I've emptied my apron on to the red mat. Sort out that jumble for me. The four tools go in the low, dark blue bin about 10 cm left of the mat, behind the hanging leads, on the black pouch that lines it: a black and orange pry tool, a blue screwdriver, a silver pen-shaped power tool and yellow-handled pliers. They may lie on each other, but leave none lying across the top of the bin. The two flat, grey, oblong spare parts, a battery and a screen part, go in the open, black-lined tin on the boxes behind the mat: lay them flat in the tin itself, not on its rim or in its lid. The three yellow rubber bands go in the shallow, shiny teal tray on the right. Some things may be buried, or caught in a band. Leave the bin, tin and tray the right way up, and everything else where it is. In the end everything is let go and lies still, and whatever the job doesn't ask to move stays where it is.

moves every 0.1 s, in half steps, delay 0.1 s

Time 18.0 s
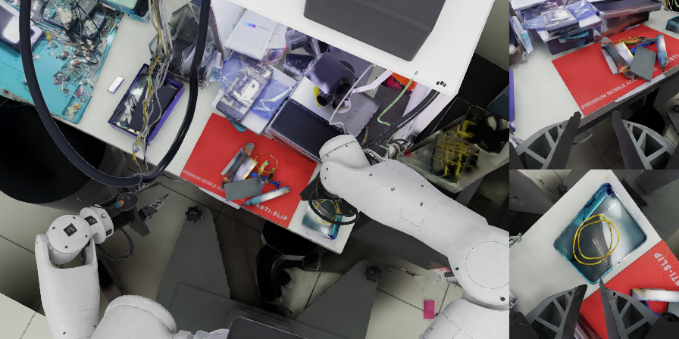C576 R539793312499600502408500461019e585684261 L444795316564556553557511419036e419756204

R393498551510486506500
R393500551510486506500
R393500551510486506500
R409500543510488506500
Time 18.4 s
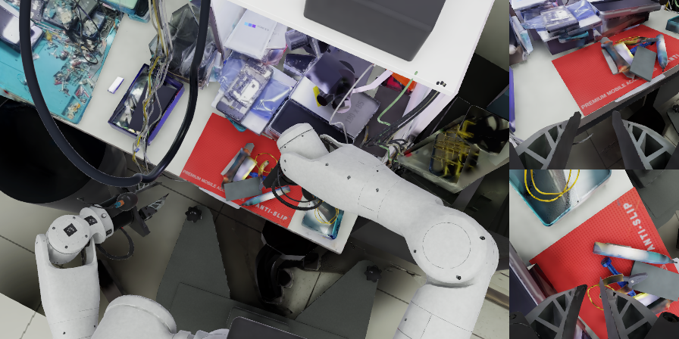C576 R514792323494599510414500449019e570688270 L444795316564556553557511419036e419756204

R425498534507490505500
R450498526504494503500e452494512
R468498517504496503500e461484507
R493498513
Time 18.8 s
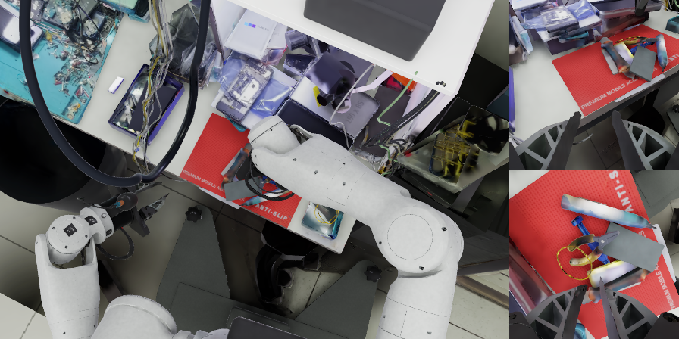C576 R501793329490599513417498444019e560691274 L444795316564556553557511419036e419756204

R501500506
hold
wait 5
R500508500
R499516503
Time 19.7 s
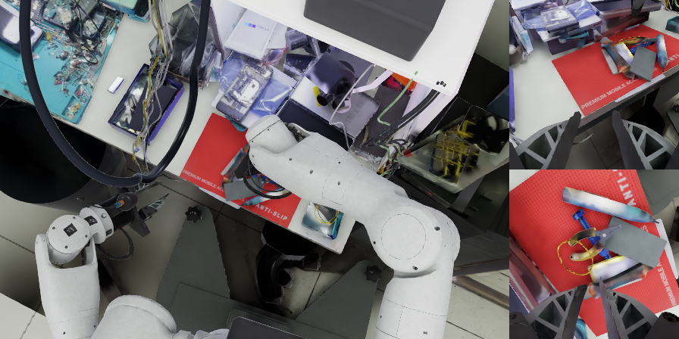C576 R500793330490598514418500443019e557690274 L444795316564556553557511419036e419756204

R496536505
R493550508499498498500e470524507
R495550503e470520507
R500538504
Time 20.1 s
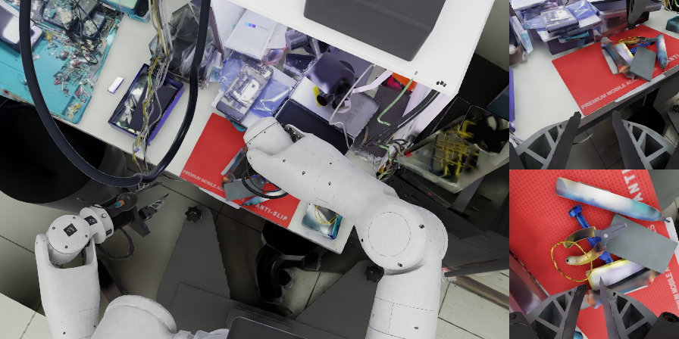C576 R499800331490598514418500443019e554693275 L444795316564556553557511419036e419756204

R502530504
R498526501
R497520499
R499514498
